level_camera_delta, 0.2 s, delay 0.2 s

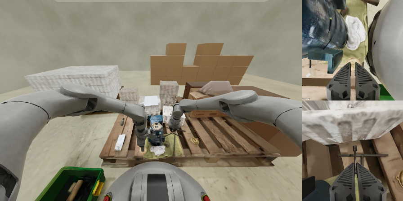R 212 684 580, 5 97 25, 97 0 -22, 7. L -65 684 397, 0 100 0, 4 0 -100, 16. Base. Camera 707, 0 50 87, 100 0 0

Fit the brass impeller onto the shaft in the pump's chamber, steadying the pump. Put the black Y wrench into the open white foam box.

R502500500500500500494 L500500499500500500494 B500500500
